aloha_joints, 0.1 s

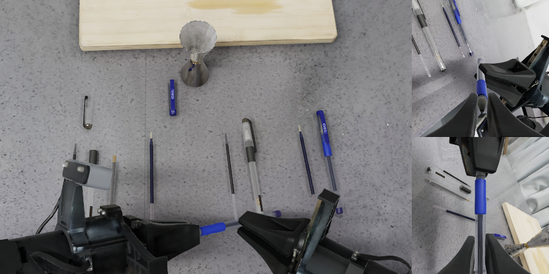R joints 12 67 -23 -72 -46 1, 241 -81 107, 51 81 -29, 68 -16 72, 9. L joints -31 77 -44 -87 41 43, 230 -8 136, 23 -89 -41, -32 -46 83, 7. Camera 154 5 718, 30 -6 -95, -2 -100 6
[-0.537, 1.349, -0.768, -1.523, 0.718, 0.748, 0.07, 0.218, 1.161, -0.394, -1.254, -0.804, 0.012, 0.09]

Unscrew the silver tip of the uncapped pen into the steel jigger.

[-0.532, 1.354, -0.775, -1.509, 0.732, 0.160, 0.00, 0.218, 1.161, -0.394, -1.252, -0.806, 0.011, 0.00]
